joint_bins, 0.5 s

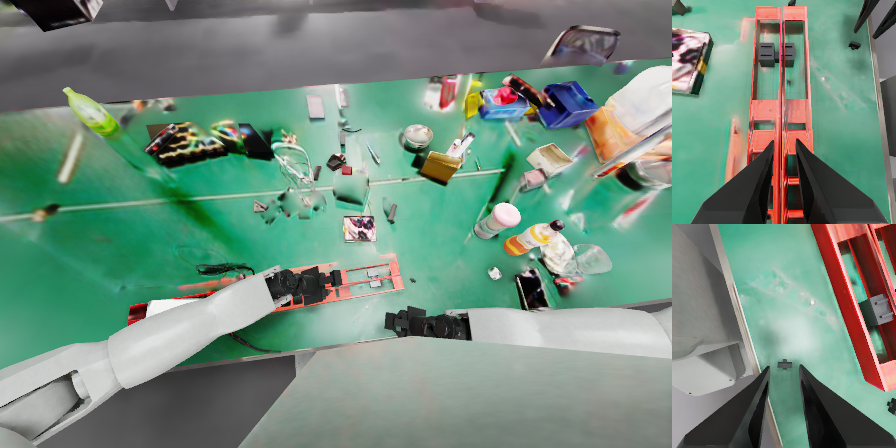R joints -15 -65 89 120 -26 -31 -7, 154 -143 38, 14 41 -90, 95 -31 1, 34. L joints 25 53 -79 -110 15 27 24, 294 55 65, 1 -57 -82, -100 -2 0, 25. Torso joints -274. Base. Head -8 66. Camera 168 50 848, 40 -6 -91, -14 -99 0

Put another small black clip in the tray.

129 128 129 128 128 128 128 96 128 128 128 128 128 128 128 75 128 128 128 128 128 128
